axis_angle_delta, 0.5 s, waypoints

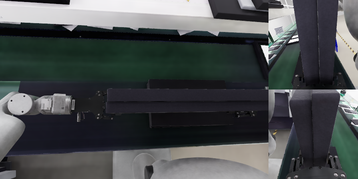R 258 -189 316, 5 96 -28, 99 0 17, 51. L 266 203 299, -1 -100 -6, -98 2 -17, 51. Camera 157 198 753, 33 -12 -94, -5 -99 11

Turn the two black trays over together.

right position: 1.3 -2.0 -1.5; rotation: -0.40 -0.90 -0.18 21.6; gripper: 0.9
left position: 1.8 -1.9 -1.1; rotation: -0.04 -1.00 0.00 19.5; gripper: 1.0
